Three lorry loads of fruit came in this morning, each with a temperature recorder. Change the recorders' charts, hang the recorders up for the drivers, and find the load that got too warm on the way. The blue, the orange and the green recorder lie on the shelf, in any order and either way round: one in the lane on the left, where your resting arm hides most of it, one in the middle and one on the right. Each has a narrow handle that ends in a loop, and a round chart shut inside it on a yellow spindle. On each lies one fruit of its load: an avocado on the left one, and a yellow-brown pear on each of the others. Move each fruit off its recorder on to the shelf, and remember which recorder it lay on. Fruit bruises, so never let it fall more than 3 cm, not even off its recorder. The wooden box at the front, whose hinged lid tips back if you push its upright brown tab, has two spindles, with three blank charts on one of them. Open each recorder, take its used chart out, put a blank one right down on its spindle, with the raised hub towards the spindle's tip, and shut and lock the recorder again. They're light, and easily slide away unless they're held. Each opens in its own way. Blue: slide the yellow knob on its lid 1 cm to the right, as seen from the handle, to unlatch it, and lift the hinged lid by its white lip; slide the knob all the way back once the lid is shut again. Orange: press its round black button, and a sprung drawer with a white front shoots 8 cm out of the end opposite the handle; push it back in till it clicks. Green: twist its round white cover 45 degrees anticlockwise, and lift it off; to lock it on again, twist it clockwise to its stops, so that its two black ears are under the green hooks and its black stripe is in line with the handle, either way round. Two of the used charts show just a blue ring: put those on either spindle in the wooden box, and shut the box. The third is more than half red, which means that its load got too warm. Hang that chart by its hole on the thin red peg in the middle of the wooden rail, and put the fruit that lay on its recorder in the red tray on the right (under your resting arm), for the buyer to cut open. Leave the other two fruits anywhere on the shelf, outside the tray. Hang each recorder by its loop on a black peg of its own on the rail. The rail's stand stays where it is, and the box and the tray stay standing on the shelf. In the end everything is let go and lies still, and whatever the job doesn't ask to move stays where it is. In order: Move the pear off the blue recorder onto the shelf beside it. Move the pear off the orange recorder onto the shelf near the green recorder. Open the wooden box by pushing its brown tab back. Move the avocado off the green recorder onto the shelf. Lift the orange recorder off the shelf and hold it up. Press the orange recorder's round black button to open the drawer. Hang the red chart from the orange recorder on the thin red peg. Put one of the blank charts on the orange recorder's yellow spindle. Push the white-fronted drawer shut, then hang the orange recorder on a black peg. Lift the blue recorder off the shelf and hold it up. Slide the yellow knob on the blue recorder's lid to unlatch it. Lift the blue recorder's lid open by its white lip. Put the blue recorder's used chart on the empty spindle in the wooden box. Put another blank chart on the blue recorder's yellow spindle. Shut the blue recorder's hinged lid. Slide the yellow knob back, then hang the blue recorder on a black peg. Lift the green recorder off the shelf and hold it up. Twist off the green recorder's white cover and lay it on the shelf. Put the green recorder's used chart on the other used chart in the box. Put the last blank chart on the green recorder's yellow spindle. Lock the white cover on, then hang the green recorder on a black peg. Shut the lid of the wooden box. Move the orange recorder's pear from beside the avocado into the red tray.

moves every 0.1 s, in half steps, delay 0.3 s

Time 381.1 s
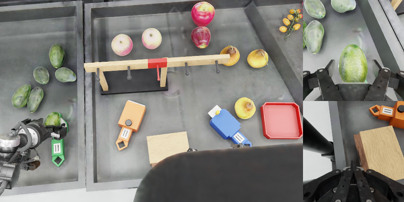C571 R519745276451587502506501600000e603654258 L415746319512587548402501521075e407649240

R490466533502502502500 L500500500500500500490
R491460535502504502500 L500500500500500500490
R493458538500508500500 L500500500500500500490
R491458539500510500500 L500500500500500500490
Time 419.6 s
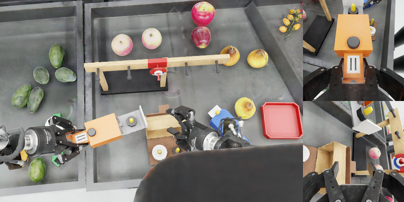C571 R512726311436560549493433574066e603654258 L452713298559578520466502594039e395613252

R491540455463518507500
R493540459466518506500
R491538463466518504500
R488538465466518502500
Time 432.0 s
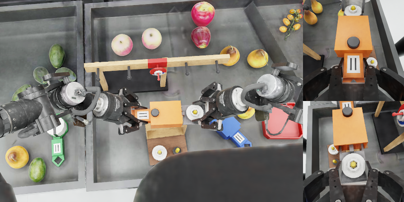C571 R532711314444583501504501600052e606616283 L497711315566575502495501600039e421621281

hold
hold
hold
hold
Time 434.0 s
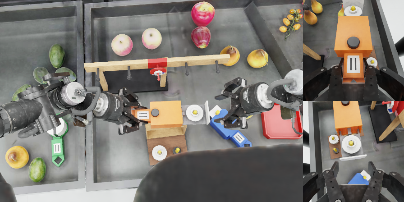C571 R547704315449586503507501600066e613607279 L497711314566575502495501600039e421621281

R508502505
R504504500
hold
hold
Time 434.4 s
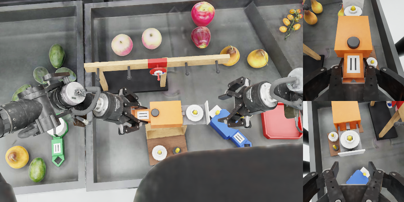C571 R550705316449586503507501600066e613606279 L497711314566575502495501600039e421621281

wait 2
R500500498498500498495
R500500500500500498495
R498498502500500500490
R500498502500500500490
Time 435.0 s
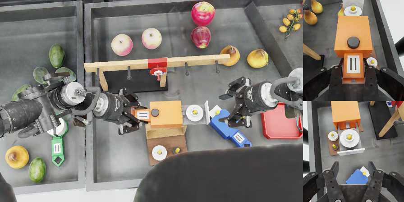C571 R550706315450587502507502600065e613606279 L497711314566575502495501600039e421621281

R500500502500500500490
R500500500500500500490
R500500500500500500490
R500500500500500500490
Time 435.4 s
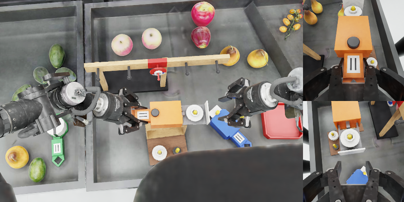C571 R550706315450587502507502600053e613606279 L497711314566575502495501600039e421621281

R500500500500500500490
R500500500500500500490
R500500500500500500490
R500500500500500500490
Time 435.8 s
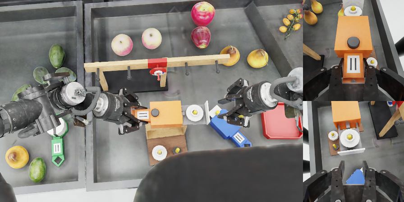C571 R550706315450587502507502600039e613606279 L497711314566575502495501600039e421621281

R500500500500500500490
R500500500500500500490
R500500500500500500490
R500500500500500500490
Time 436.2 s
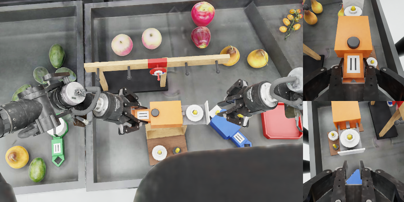C571 R550706315450587502507502600025e613606279 L497711314566575502495501600039e421621281

R500500500500500500492
R500500500500500500493
R500500500500500500495
R500500500500500500495
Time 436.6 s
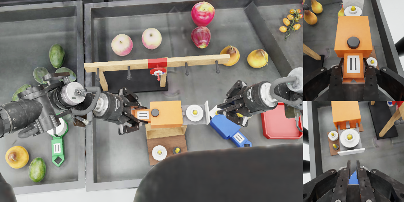C571 R550706315450587502507502600011e613606279 L497711314566575502495501600039e421621281

hold
hold
hold
hold
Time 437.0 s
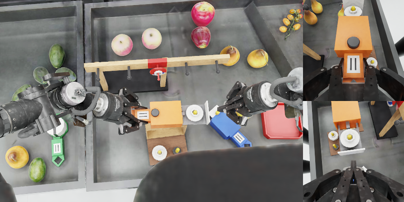C571 R550706315450587502507502600000e612606280 L497711314566575502495501600039e421621281

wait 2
R494512500
R488524499
R478532498500500502500
R472532496
R464520495e475510516
R460506495e475502516
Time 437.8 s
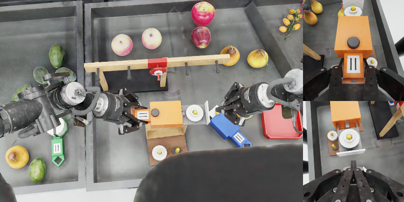C571 R548709316450587502507501600000e610608281 L497711314566575502495501600039e421621281

R450498498
R440498498
R432496497
R432496497
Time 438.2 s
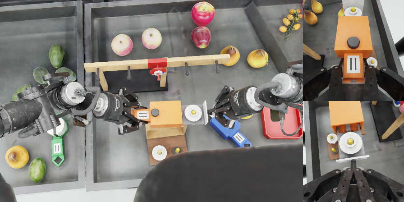C571 R541712315450587502508502600000e606610284 L497711315566575503494501600039e421621281

R442496496
R452498497
R466498498
R474498498
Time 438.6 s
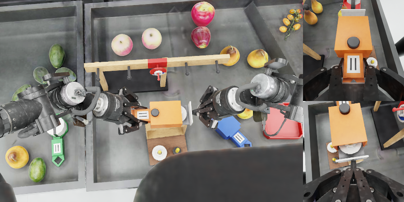C571 R529712314450586502507502600000e600612286 L497711315566575503494501600039e421621281

R482496499
R488496501
R494498502
R496498502
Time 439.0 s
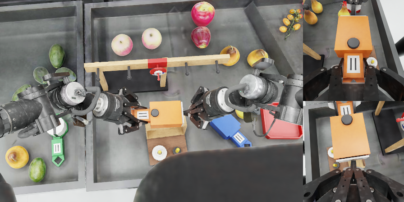C571 R525712314450586502507502600000e597613288 L497711315565576503494501600039e421621281

R502498502
R508498503
R520494501
R528494500
R530494502
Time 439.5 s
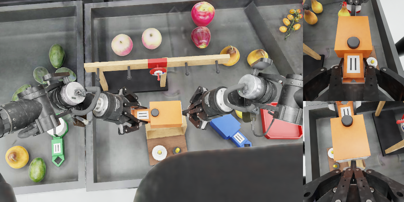C571 R525712314449586502507501600000e598612287 L497711315566575503494501600039e421621281

R526496502
R518498501
R514496501
R514494501
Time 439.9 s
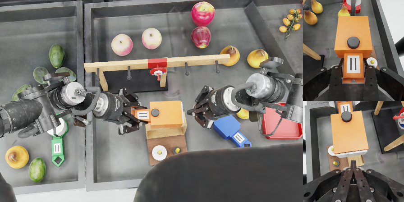C571 R529710314449586502507502600000e601611286 L497711315566575503495501600039e421621281

R516494501
R516494501
R514496501
R508498501
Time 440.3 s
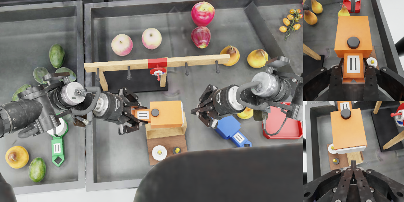C571 R532709315449586502507502600000e602610286 L497711315566575503495501600039e421621281

R504500498
hold
hold
R504502500
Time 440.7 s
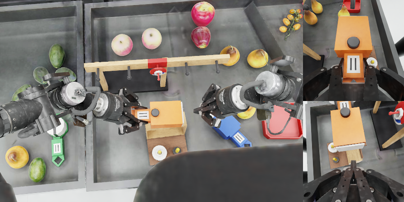C571 R533709315449586502507502600000e603609285 L497711315566575503495501600039e421621281

hold
hold
hold
R500500500500500500540 L498500502502506500490
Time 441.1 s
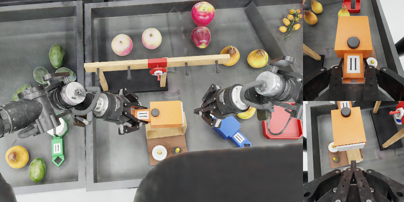C571 R533709314449586502507502600000e603609285 L497711315566575503495501600039e422620281

R500500500500500502540 L496500504506512502490
R500500500500500502540 L491502507516520507490
R502502500500500500534 L488500505522526508490
R500500498500500500521 L487498507522528508490
R500500498500500500509 L485498507522530508490e515476513
L483498509524530508490e515474513
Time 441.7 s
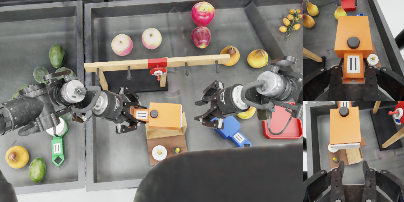C571 R533709315449586502507501600055e603609285 L496711315563578501509492599039e423619282

L483498513526530508490
L485496511524528506490
L483498509524528508490
L481496509524528508490
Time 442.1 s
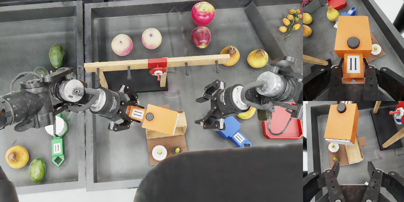C571 R533709315449586502507501600064e604609285 L493711316559581501531477592039e424615283

L481494509524528508490
Re492492505 L481496509523526510490
Re492492505 L481496509525526510490
R496496504 L481496509525526510490
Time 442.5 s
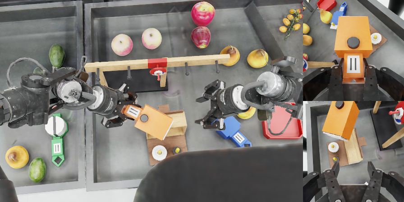C571 R533709315449586502507501600064e603609285 L489711317554584503551464578039e425612284

R496498502 L481496509525526510490
L481496511525526510490
L481496511525524512490
L483498511525524512490
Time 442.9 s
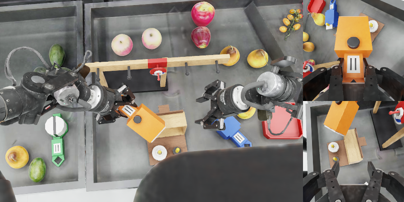C571 R533709314449586502507501600064e603608286 L485710319549587509568456558039e424608284

L487496511525524512490
L485498511525522514490
L487498511527522514490
R514512497500506500500 L489500511527522514490
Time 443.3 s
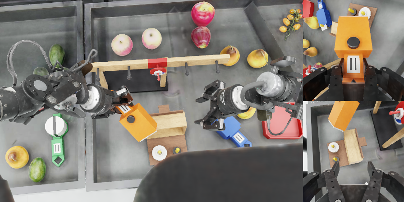C571 R533709314449586502507501600064e603608286 L482710321544588517581453536039e424605284

R529524492500512500500 L491500511525522514490
R547540481500518500500 L495502512523518514490
R556548478500524500500 L497502510519516511490
R560552474498524500500 L497504508517514509490
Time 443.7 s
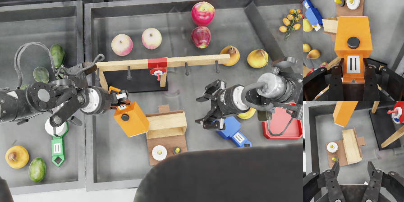C571 R535711315449586505511500599064e605609284 L479710323538588528590458513039e425602284

R537532481498514500500 L498502506512508505490
R537532483498516500500 L502504504512508507490
R545538483500520502500 L499506508517510509490
R558550476500524502500 L501506508517512511490
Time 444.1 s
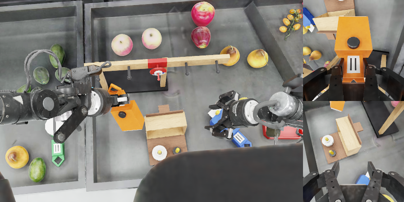C571 R545719312450586513525500597064e610614280 L479711325535587535593463500039e427602285

R539534481498516500500 L500506502510506507490
R540536479498516502500 L504504506512506507490
R547540483502520504500 L501506512517508511490
R562552476500524502500 L503510508519510511490
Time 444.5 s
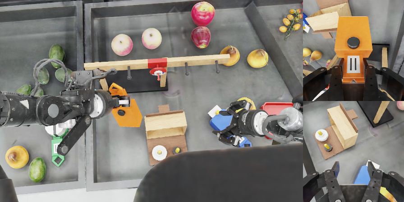C571 R553726309451585520537499593064e615618276 L479711327532585542595469490039e429603286

R541536481498514500500 L504510502512506507490
R540536479498514502500 L504510504512504507490
R547540481502520504500 L505510512517506511490
R560552474500524504500 L509514511519508513490
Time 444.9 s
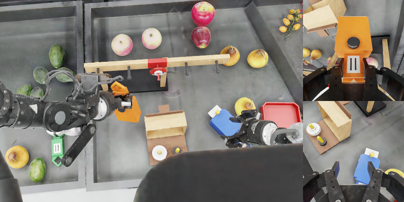C571 R561733307453584527549499587064e618623272 L479712330529581551596477482039e433604288

R537534481498516502500 L508510507512506507490e510522503
R533532480498514502500 L507510509512502507490e506526500
R533530486502516504500 L503510516516498507490
R539536481500514504500 L509512511514502507490
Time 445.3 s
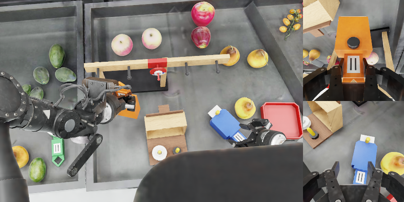C571 R570740305455582534560499580064e619629267 L481714332526577559596486475039e437608289

R529530484500512504500 L507510509510502507490
R523524486500510502500 L505508508510502505490
R513516487500506502500 L504506506508502503490
R511512491500506502500 L502506502504500502490e496518498
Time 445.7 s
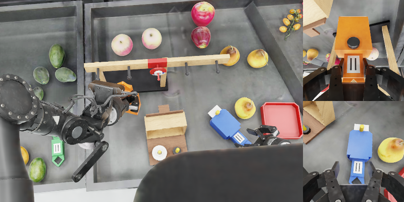C571 R577746304456580540567500574064e620633264 L482716335522572566597493475039e439612289

R509512493 L502504506506500502490e494518496
R509512491498504502500 L500506506506498502490
R509510493500504502500 L500506506
R511510493500504502500 L506504504504500502490
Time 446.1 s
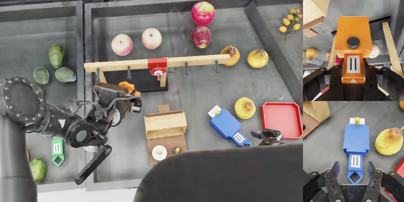C571 R580748302457580543570500571064e619636262 L483716336521569569596496474039e441615289

R511512491500506502500 L504502506506500502490
R505508492 L502502502e494514496
R500506494 Le488510495
L494504502
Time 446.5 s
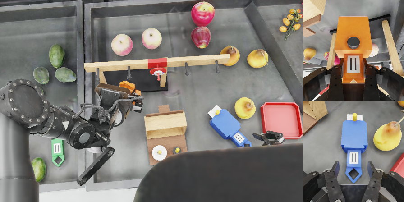C571 R582750302458579545573500569064e619638260 L484717337520568571597499474039e442617289

L496502502
R498500496
hold
hold
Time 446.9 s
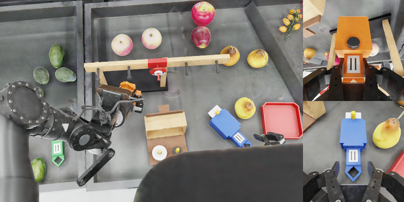C571 R582751302458579545573500568064e619638260 L483717337520567571597499474039e441618289

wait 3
L502500506
L501498510
L507498515
L509498521
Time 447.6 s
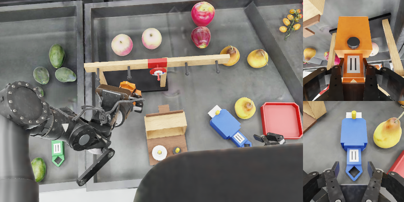C571 R582751301458579545573501568064e619638260 L483717338519567572597499474039e441618289

R493510508 L510498523
R489518513 L511498521
R483528517 L509500519
R481530517 L507500515e496508498
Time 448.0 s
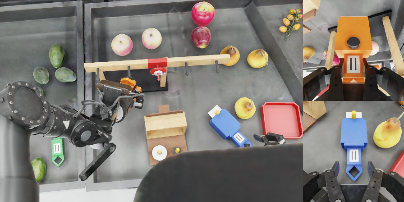C571 R582751302458579545573501568064e618640260 L484717341519567572597499475039e441619289

R481528515 L507500511e494508498
R485520511 L502502506
R489516507 L500504506
R491514507 L500504506
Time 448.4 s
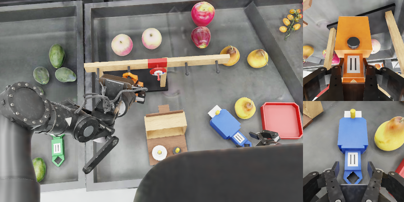C571 R579756305458579545573501568064e614644260 L485717345520567572597499474039e442619289

R489514507 L502506504
R490514505 L502506502
R492510503 L504504500
R494510504 L502506502
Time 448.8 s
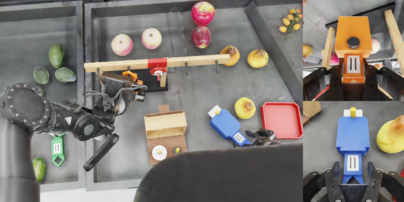C571 R578759307458579545573501568064e610648260 L485718346519567572597499475039e441620288

R494512506 L500508502
R494508504 L500506500
R496504502 L502502498
L502502496
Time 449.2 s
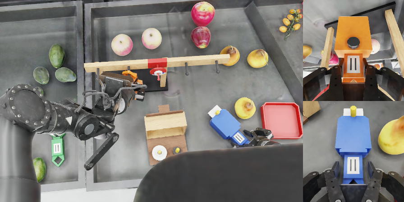C571 R577761308458579545573501568064e608650260 L484719347519567572597499475039e441621288

L502502496
hold
hold
hold
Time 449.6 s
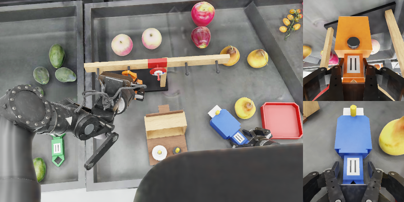C571 R577762308458579545573501568064e607650260 L484719347519567572597499474039e441621288

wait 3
R500500500500500500460
R500500500500500500460
R500500500500500500460
R500500500500500500462
R500500500500500500462
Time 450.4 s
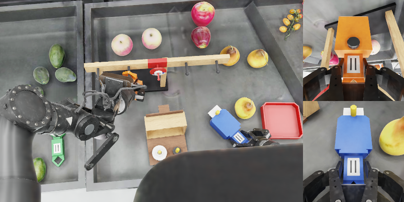C571 R576762308458579545573501568040e607651260 L485719346520567572597499474039e441622288

R500500500500500500462
hold
hold
hold
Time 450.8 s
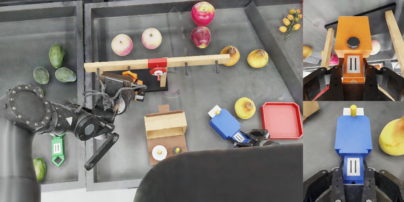C571 R576762308458579545573501568040e607651260 L485719346520567572597499474039e441622288

hold
L500500500500500500528
L500500500500500500528
L500500500500500500524
L500500500500500500507
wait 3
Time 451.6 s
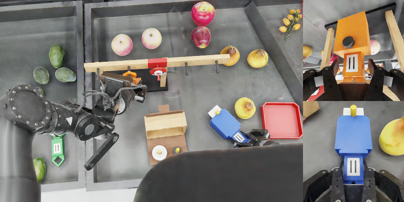C571 R576762308458579545573501568040e607651260 L485719346520567572597499474065e441621288

L498494496
L497488490
L492474477
L486464467
L485456459498500498500
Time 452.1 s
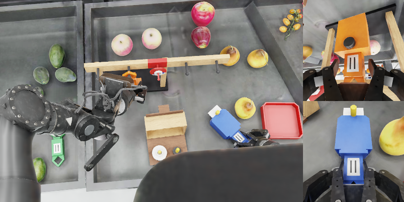C571 R576762308458579545573501568040e607651260 L485718345520567571597499475065e440620288

L485452457496498496500
L490464467489490487500
L498476478481486481500
L501482486477482478500
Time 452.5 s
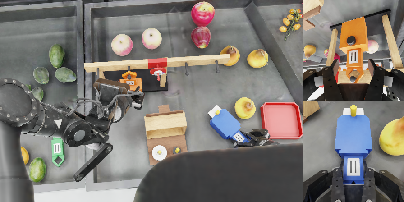C571 R576762308458579545573501568040e607651260 L483710336520568570597497475065e436614288

L501486488477480478500
L503488490477480478500
L501490490475480478500
L501492490475480480500
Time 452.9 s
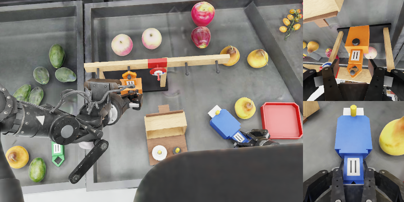C571 R576762308458579545573501568040e607651260 L483707332523575561597479490065e429609286

L498492494477478480500e486488493
L500492496477476482500e490488495
L500490500477478484500
L502490500475478484500
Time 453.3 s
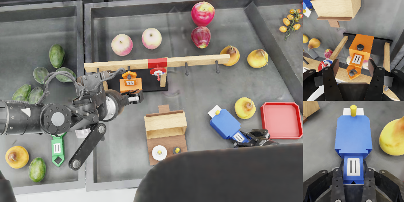C571 R576762308458579545573501568039e607651260 L485705328527582550593464510065e424608284

L498494500475476484500
L500494498475476486500
L498496498473476488500
R500488500 L500494500475476488500e508490505
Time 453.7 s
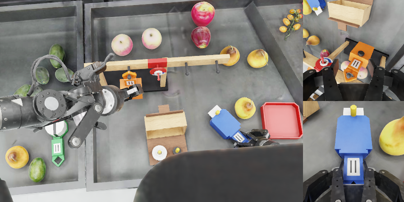C571 R576762308458579545573501568039e607650260 L486703327530587538584457532065e422607283

R500476500 L500494500475476488500e510486507
R498452506500496500490 L504492500475478490500
R495434510502494500490 L502492502474476492500
R481430515502486502490 L504492500476478492500
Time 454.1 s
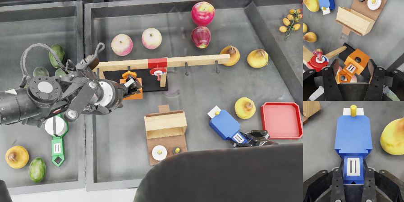C571 R575760307457579544573502568039e609647261 L487703325533591525572459555065e422606283

R469434514502478500490 L504494498478480492500e518486507
R465442516502478500490 L502496498484484495500e519480509
R463444517502480502490 L502492504488486497500
R457442517502478502490 L504492500484484497500
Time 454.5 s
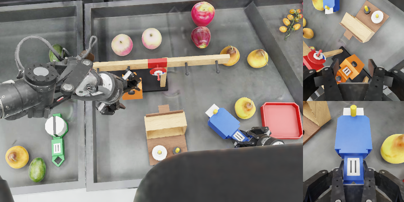C571 R571748307453579538566503575039e615638265 L488701324536593512559467574065e424605284

R453442517502476500490 L504494498482484497500
R451446519502476500490 L504496496482482495500e520484507
R447448518502474500490e499472516 L502496496484480495500e522480508
R447450516502476500490e497476516 L500492502488484499500
